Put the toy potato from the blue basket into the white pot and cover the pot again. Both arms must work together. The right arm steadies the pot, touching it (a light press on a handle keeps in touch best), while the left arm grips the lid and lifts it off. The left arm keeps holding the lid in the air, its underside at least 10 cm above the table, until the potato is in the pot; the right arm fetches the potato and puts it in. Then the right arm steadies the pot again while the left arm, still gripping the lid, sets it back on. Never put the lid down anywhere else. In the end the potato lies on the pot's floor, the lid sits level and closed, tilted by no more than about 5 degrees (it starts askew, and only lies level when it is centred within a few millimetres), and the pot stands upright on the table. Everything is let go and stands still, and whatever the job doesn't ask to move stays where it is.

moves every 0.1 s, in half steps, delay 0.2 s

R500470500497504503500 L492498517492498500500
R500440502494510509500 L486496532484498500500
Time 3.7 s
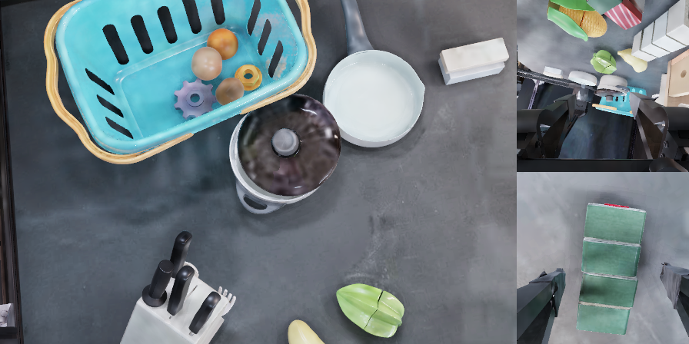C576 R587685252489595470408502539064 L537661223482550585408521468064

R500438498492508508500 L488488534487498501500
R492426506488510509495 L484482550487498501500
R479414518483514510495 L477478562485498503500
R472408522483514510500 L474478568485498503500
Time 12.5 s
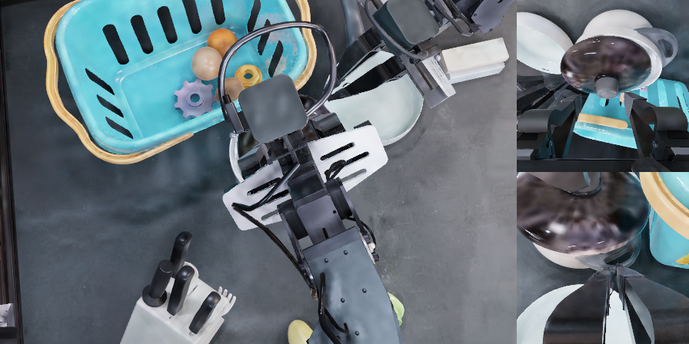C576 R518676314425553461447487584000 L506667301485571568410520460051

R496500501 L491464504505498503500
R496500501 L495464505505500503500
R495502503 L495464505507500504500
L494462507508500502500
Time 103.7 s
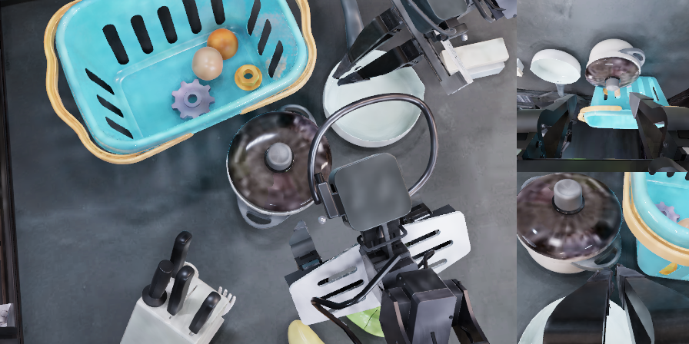C576 R519666315421547462451487586000 L517654278475573564408503461064

R508476494501500496500 L502478482
R506482493 L499480485
R504488493 L496484489
R504492493 L496484493
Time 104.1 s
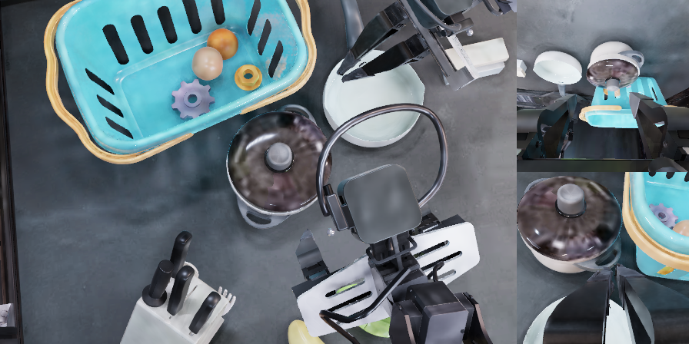C576 R520663315422549462450487586000 L518653276475573564408503461064

R503494495 L493486494
R501494494 L493484494
R501494494 L495486495
R503492495 L493484494
R503492495 L493484494
R501494494 L495486495
R501494494 L495484495
R501494494 L493484496
R501494494 L493484496
R504494493 L493486494
R504494493 L495486495
R503494495 L495484497
R503494495 L493486494
R501492494 L495484497
R504494493 L493484496
R504494493 L493486494
R504492493 L493482496
R501494494 L493486494
R501494494 L493486496
R501494494 L493486494
R501494494 L493482496
R501494494 L493484496
R503494495 L495486497
R501496496 L493484496
R499496496 L493484494
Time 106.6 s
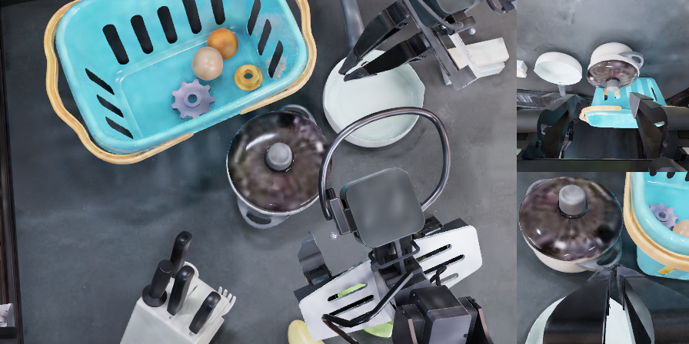C576 R521662315422550462450487586000 L519653275475573564408503460064

R499496496 L493482496
R506492499 L493486494
R516486500 L493486496
R527478500500500500521 L493484496
R536474502500498500521 L493482496
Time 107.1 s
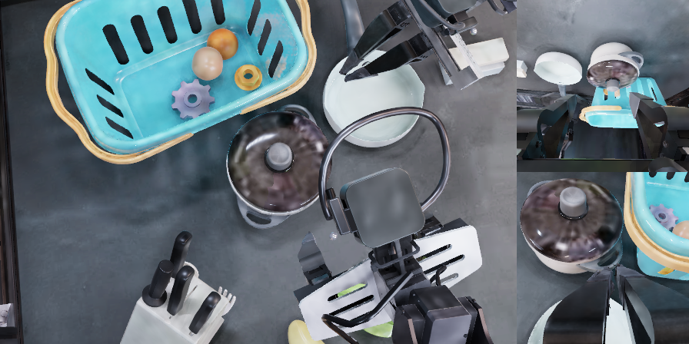C576 R521662315422550462451487586000 L519653275475573564408503460064

R534476504500498500540 L495486495
R534476504498498500529 L495484497
R528480503498500500532 L493484496
R524484502500500500519 L495486497
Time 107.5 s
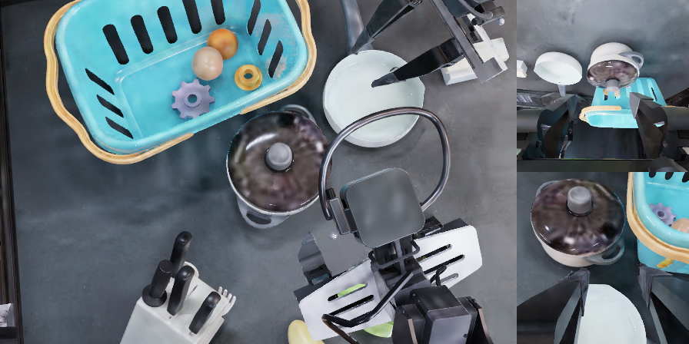C576 R526658315422550462450487586038 L519653275475573563408503460064

R516490500500498500509 L495486495
R508496500 L493484496
R504500499 L493482496
R504498499 L495486497
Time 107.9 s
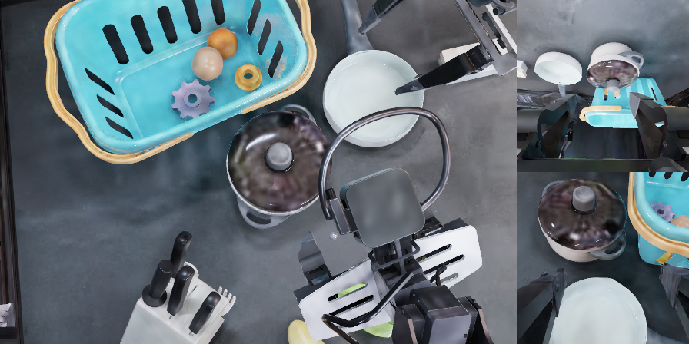C576 R529655316422550462451488586063 L519653275475573563408503460064

R504498499 L493486494
R504498499 L493484496
R504498499 L493486494
R504498499 L493486496
R504500499 L493484496
L493482496
L493486494
L493488494
L493486494
L495484497
L495486495
L493488496
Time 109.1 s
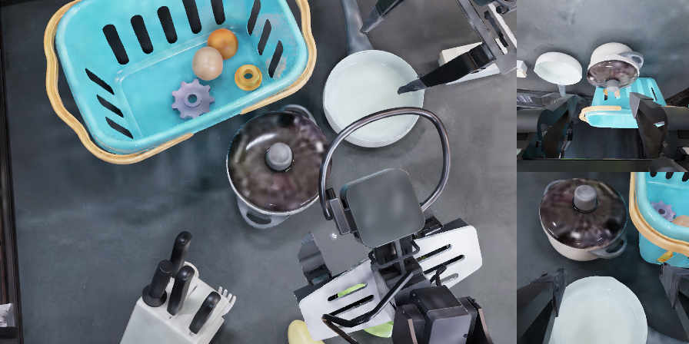C576 R529655316422550462450488586063 L519653275475573564408503460064

L493490496
L495492497
L493492496
L493490496
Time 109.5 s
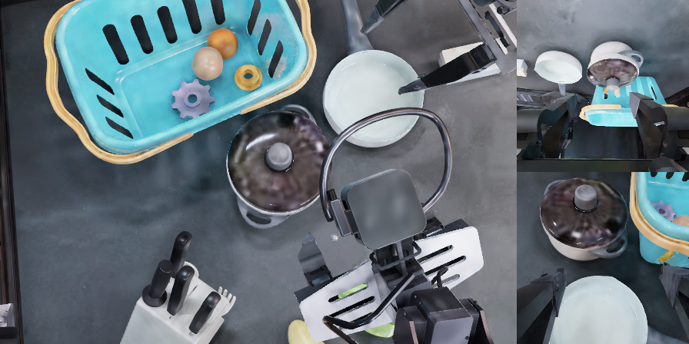C576 R529655316422550462450488586063 L519652275475573564408503461064

L495490497
L495492497
L493490496
L492488498
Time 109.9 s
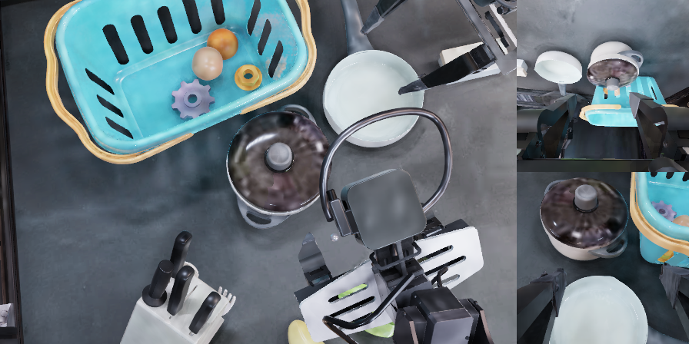C576 R529655316422550462450488586063 L519653275475573564408503461064

L493490496
L495492497
L494490499
L495492497
